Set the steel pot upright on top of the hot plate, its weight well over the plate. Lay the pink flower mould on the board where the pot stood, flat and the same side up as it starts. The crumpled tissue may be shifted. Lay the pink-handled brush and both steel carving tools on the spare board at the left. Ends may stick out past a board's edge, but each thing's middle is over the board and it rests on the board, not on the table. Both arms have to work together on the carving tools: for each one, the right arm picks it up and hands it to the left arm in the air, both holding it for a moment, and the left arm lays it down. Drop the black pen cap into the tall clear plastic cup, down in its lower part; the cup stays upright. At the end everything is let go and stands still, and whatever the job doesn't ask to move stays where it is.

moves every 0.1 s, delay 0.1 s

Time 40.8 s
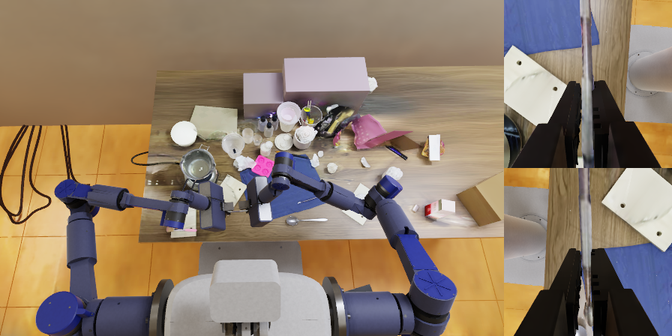C570 R496783316468595496491501600012e597754314 L480780314538592504509501400005e367731318

R500500500500500500510
hold
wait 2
R512479500
R524458501
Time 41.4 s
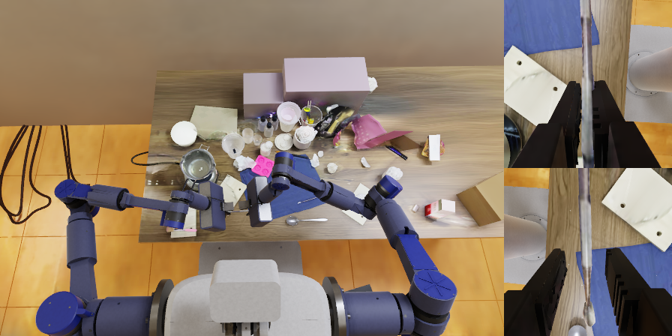C570 R498780315468594495490502599022e597753315 L480780314538592504509501400005e367731318

R516472503
R503494502
hold
hold
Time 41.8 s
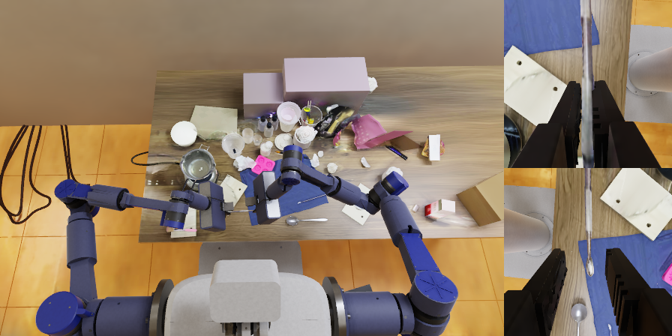C570 R502772317467594496490500600022e599750317 L480780314538592504509501400005e365732316

L498501500499500499495e495505496
L492502501497500496495e483515487
L484504502495500492495e469527474
L474508504495499490495e457535460
L463512505495498489495e450537446
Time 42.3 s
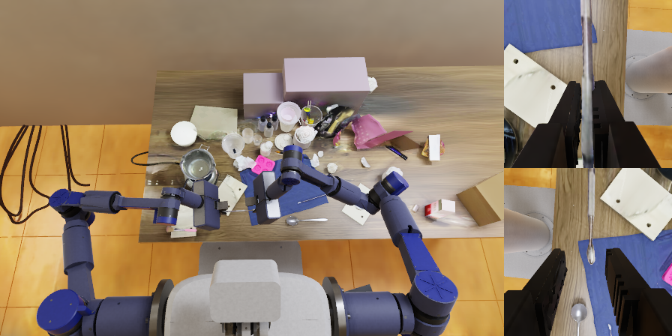C570 R502772317467594496490500600022e599750317 L473782316547588500508496400005e355741306

L451516505496498490495e445534434
L440520504499496492495e445526425
L433522502501496494495e447514420
L430522498502496497495e453502422
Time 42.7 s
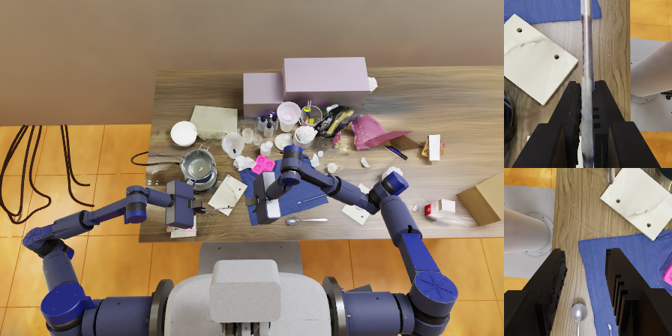C570 R502772317467594496490500600022e599750317 L449789317558581501509494401005e334750278

L432518496503496500495e460492431
L440515493503498502495e469486442
L455511493503499503495e479485459
L474506495e488490476
